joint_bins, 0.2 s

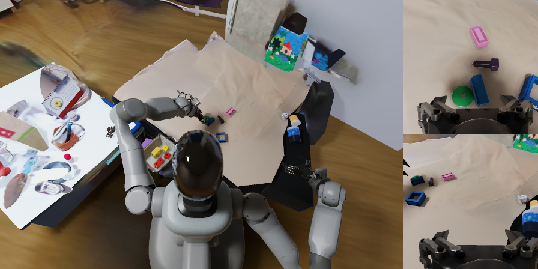R joints -132 51 111 121 51 -34 -50, 299 -472 205, 75 28 -60, 35 -94 1, 97. L joints 129 71 -69 -81 -112 19 9, 616 -13 69, 33 -45 -83, -81 -59 0, 93. Camera -181 -7 1301, 48 1 -88, 6 -100 2

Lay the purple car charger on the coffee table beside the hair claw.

128 128 128 128 128 128 128 255 136 137 121 138 128 130 127 247
